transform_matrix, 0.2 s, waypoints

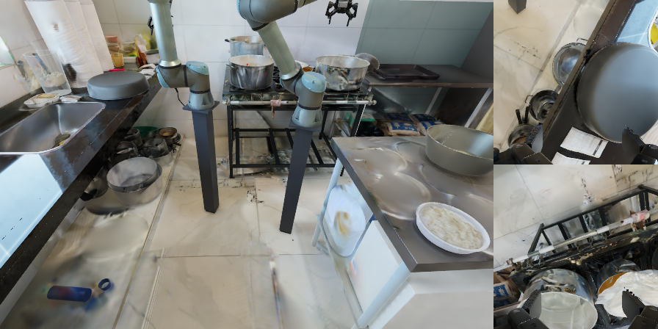R 370 -362 1269, 47 1 -89, 1 100 1, 88. L 281 721 1145, -20 32 -93, -71 61 36, 88. Camera -1167 -343 1421, 76 24 -60, 31 -95 2
right matrix: -0.885 0.005 0.465 0.370 0.011 1.000 0.010 -0.362 -0.465 0.014 -0.885 1.269; gripper: 0.088
left matrix: -0.678 -0.708 -0.198 0.281 -0.727 0.607 0.320 0.721 -0.106 0.361 -0.927 1.145; gripper: 0.088

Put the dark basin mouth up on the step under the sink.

left matrix: -0.570 -0.756 -0.320 0.229 -0.820 0.503 0.273 0.770 -0.045 0.418 -0.907 1.118
